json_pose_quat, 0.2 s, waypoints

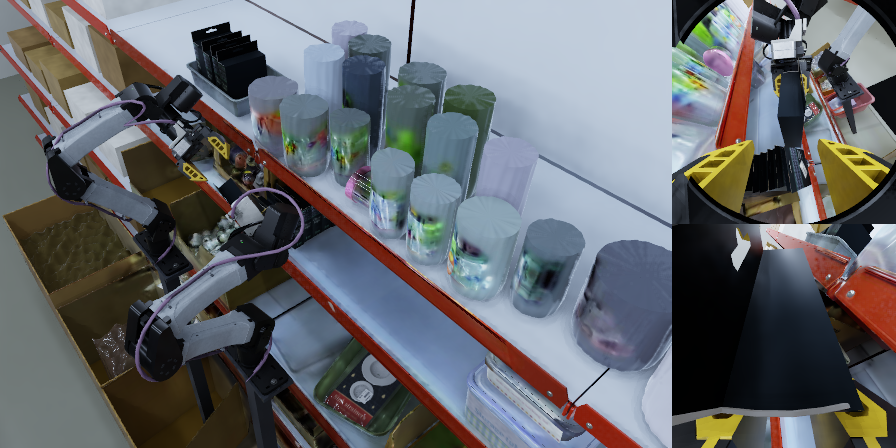R 147 -69 235, 34 90 -29, 85 -16 50, 30. L 126 71 323, 20 -86 -47, -81 12 -57, 67. Camera -344 -961 1118, 47 58 -67, 77 -63 0
{"right": {"position": [0.147, -0.069, 0.235], "rotation": [0.193, -0.511, -0.620, -0.563], "gripper": 0.030}, "left": {"position": [0.126, 0.071, 0.323], "rotation": [0.161, 0.450, -0.730, 0.488], "gripper": 0.067}}

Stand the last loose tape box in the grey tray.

{"right": {"position": [0.140, -0.065, 0.234], "rotation": [0.212, -0.499, -0.621, -0.566], "gripper": 0.000}, "left": {"position": [0.117, 0.070, 0.309], "rotation": [0.198, 0.467, -0.729, 0.460], "gripper": 0.068}}
